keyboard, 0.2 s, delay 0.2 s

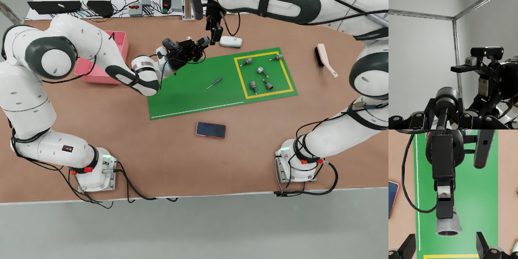R 71 622 607, -10 99 -2, -19 0 98, 76. L 46 653 600, 82 -54 17, -53 -84 -11, 32. Camera 1018, 1 95 31, 100 -1 0

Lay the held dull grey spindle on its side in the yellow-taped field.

R> a3 f2 s1 x1 L> x32
